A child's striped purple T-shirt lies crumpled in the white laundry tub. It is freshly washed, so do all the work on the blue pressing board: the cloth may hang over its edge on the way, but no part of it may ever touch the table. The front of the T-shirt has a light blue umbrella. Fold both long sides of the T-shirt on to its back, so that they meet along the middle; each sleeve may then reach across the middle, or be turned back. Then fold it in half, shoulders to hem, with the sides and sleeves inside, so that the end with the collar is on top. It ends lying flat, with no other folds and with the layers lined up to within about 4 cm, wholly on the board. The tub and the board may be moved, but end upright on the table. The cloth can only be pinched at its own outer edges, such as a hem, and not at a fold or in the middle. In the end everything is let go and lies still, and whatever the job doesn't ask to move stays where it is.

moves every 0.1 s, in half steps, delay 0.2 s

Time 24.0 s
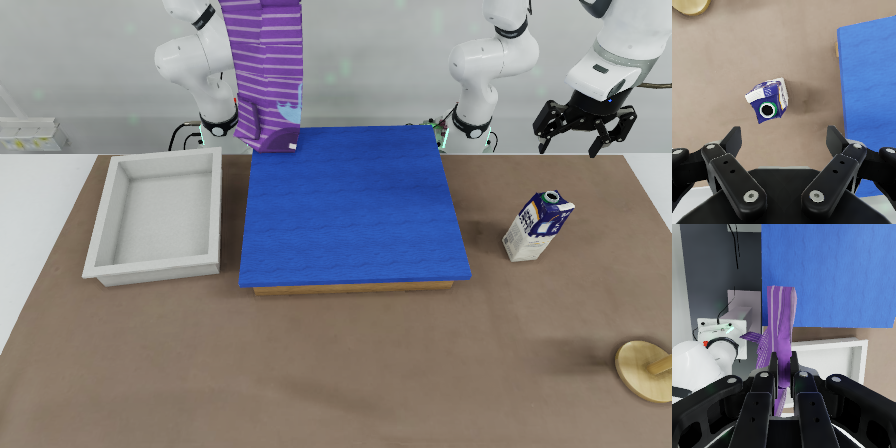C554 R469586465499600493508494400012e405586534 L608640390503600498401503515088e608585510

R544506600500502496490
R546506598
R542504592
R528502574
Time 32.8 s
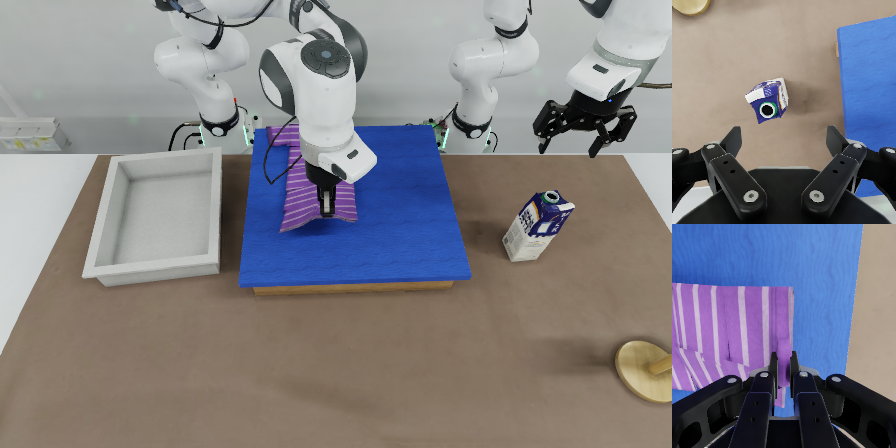C554 R496670377500600501503501400012e429596475 L608640390503600498401503515088e608585510

R510570410496492500490
R510564420496492500490
R508544436496492502490
R508534444494492502490
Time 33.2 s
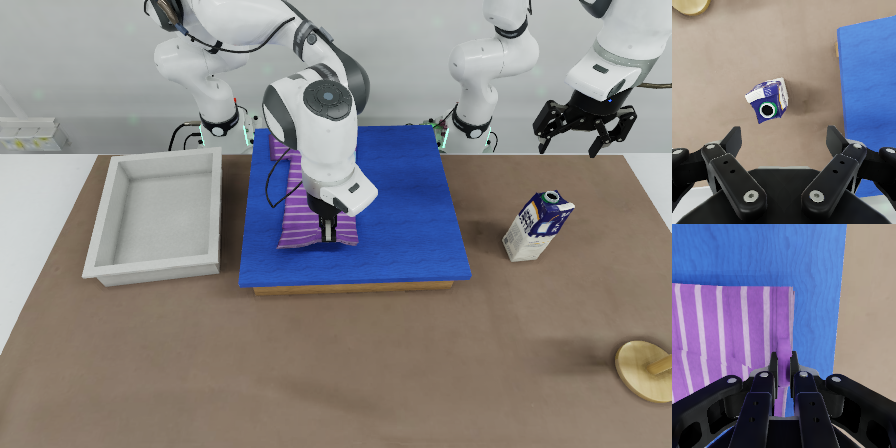C554 R497681368500600503503503400012e431602467 L608640390503600498401503515088e608585510

R506528450492492500490
R504526454492492500490
R502524456494492500490
R502522460494492502490
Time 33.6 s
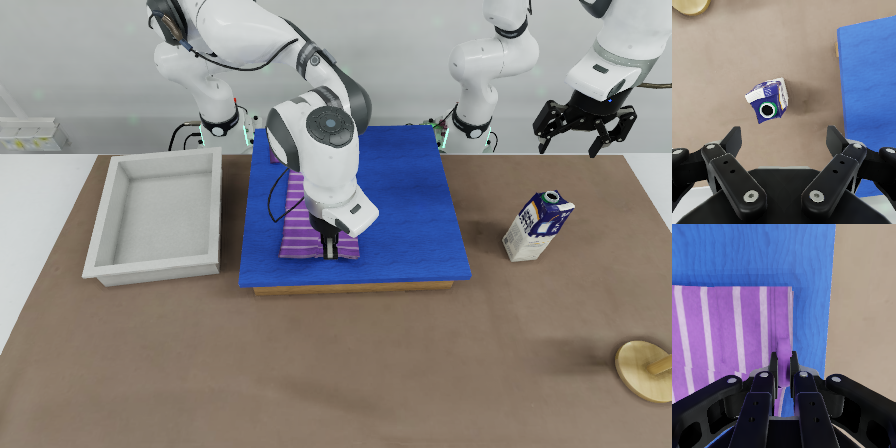C554 R497686365500600503503503400012e433606463 L608640390503600498401503515088e608585510

R502522458494492502490
R504522458492492502490
R504522458492492500490
R504520460492492500490
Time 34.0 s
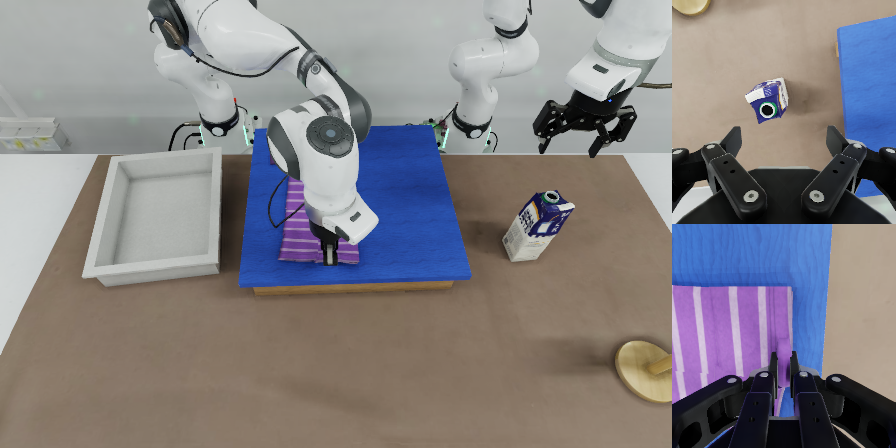C554 R497689363500600503503503400012e433607462 L608640390503600498401503515088e608585510

R502512464494492500490
R502508466494492502490
R502504468494492502490
R502504468494492502490
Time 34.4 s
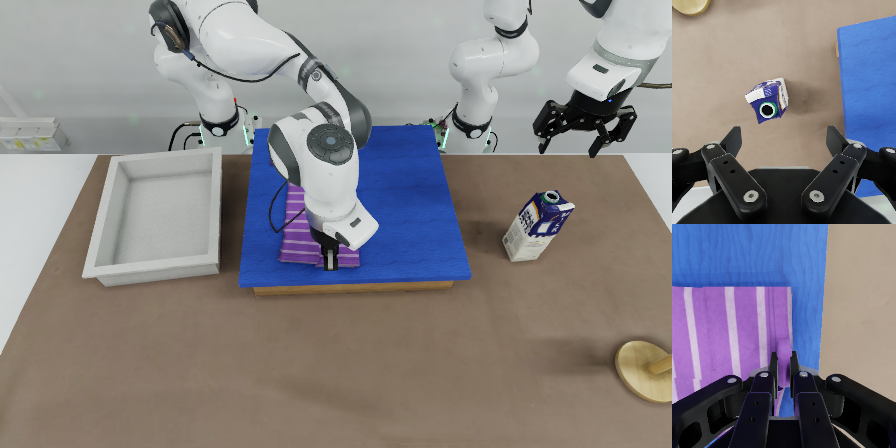C554 R498691362500600503503503400012e433608461 L608640390503600498401503515088e608585510

R502504470494492502490
R502504470494492502490
R504504476496494500490
R504504484
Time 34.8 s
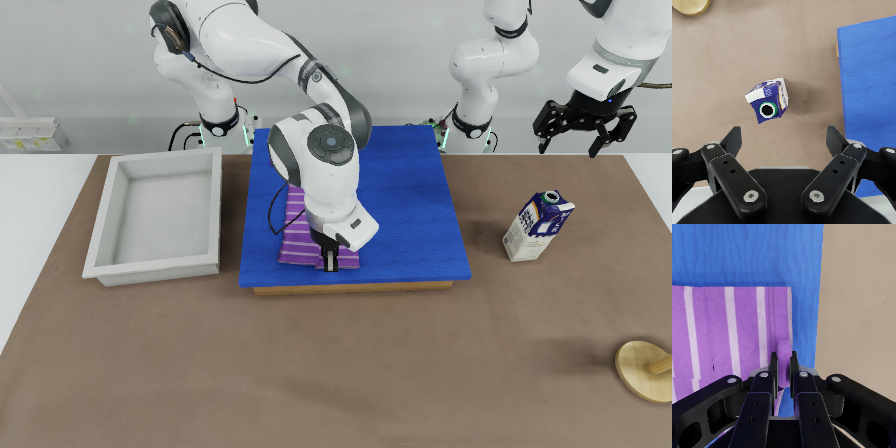C554 R497691360500600502505502400012e434609460 L608640390503600498401503515088e608585510

R504502492
R504500496
hold
hold
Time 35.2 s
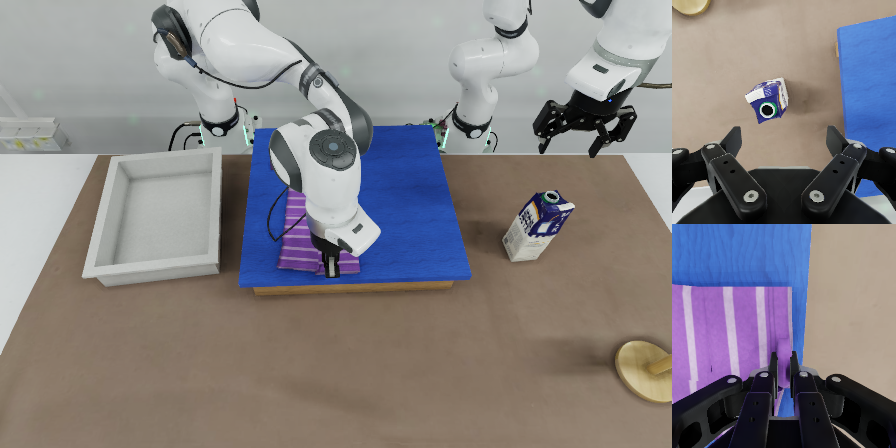C554 R498692358499600501507501400012e434611459 L608640390503600498401503515088e608585510

R498498502
R496498502
R498500504
R498500504
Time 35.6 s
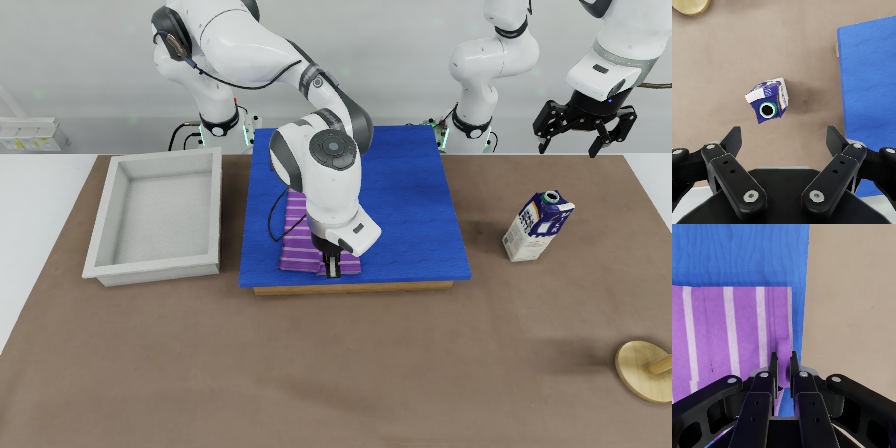C554 R498691358500600501507501400012e434611459 L608640390503600498401503515088e608585510

R498500504
R498500504
R498500504
R498500504500500500520
R498500504500500500520
R498500504500500500520
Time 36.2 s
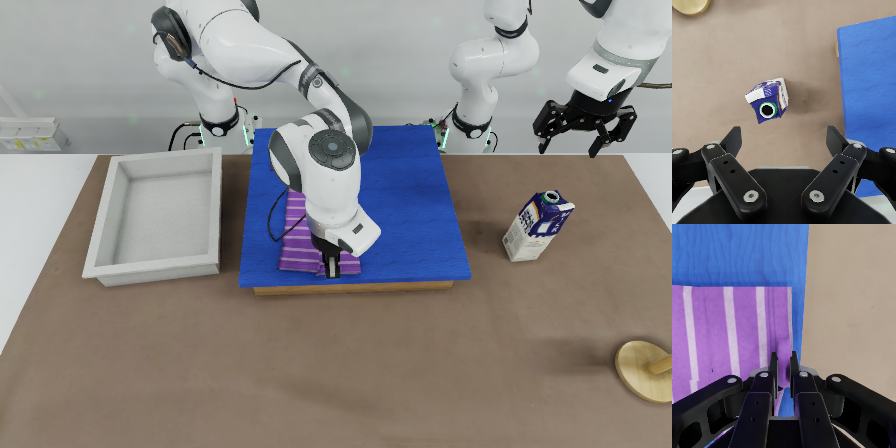C554 R498691358500600501507501400012e434611459 L608640390503600498401503515088e608585510

R498500504500500500512
R498500504
R498498504
R498496504
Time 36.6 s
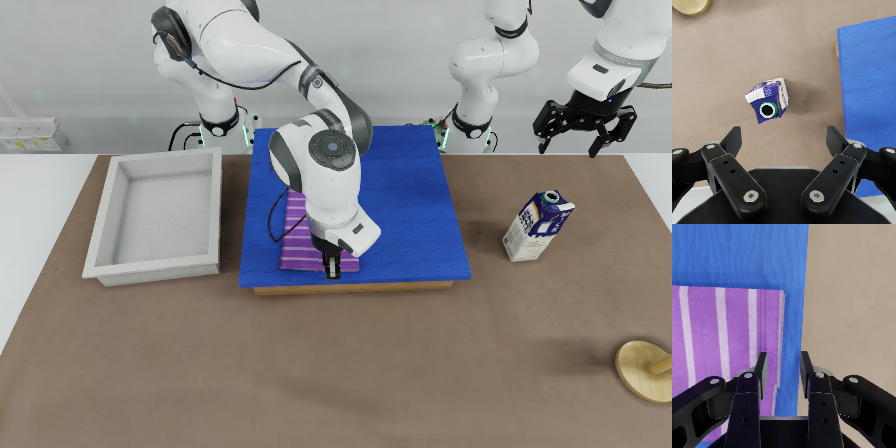C554 R498692358500600501507500400032e434611459 L608640390503600498401503515088e608585510

R498496504
R498496504
R498496504
hold
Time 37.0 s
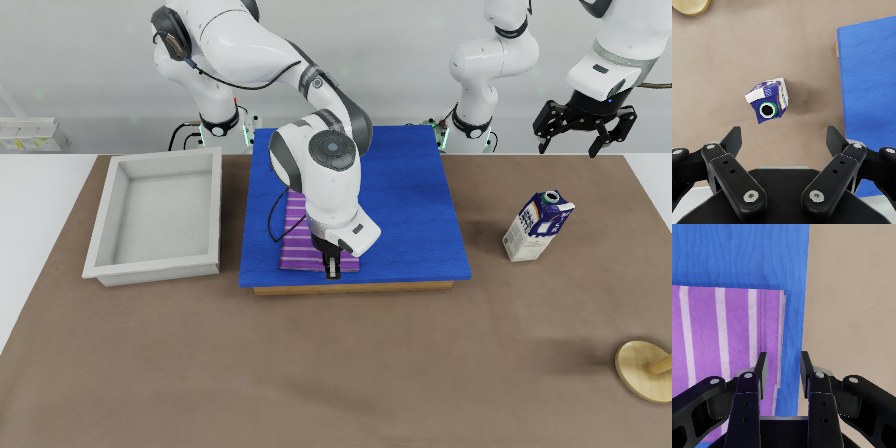C554 R498692358500600501507501400032e434611459 L608640390503600498401503515088e608585510

R496470502 L494502502
R494440502 L490504504
R494432504 L486504504
R482430514502506502510 L460512514500496500460
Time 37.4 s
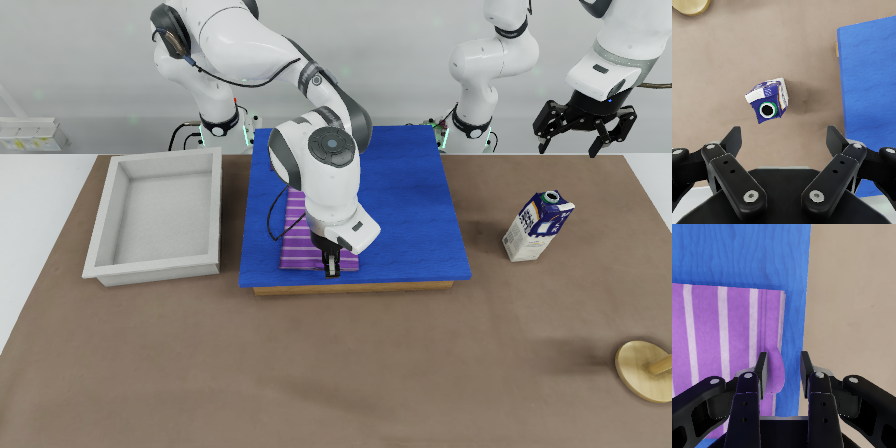C554 R498689358500600499507499400032e433609460 L608640390503600498401503515088e608585511

R472440520504510502510 L434520524500494500460
R474458520504510500510 L434520526500494500460
R468472524504514500500 L426524532500494502462
R466482530506518500500 L422524536498492502478
